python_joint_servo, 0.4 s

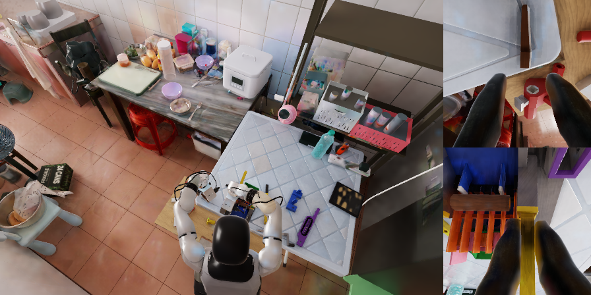R joints -106 -24 97 26 1 -5 67, 332 -19 98, 19 -8 -98, 40 91 1, 12. L joints -99 43 -107 52 -10 -29 -71, 353 159 76, 1 9 -100, -72 70 6, 37. Camera -139 36 1199, 57 3 -82, 8 -100 2
right.servo_j([-1.854, -0.422, 1.687, 0.454, 0.009, -0.095, 1.174])
right.gripper.move(0.012)
left.servo_j([-1.720, 0.752, -1.864, 0.900, -0.169, -0.508, -1.242])
left.gripper.move(0.037)

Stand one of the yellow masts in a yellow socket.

right.servo_j([-1.849, -0.418, 1.690, 0.457, 0.003, -0.099, 1.167])
right.gripper.move(0.000)
left.servo_j([-1.708, 0.755, -1.869, 0.882, -0.152, -0.497, -1.212])
left.gripper.move(0.021)
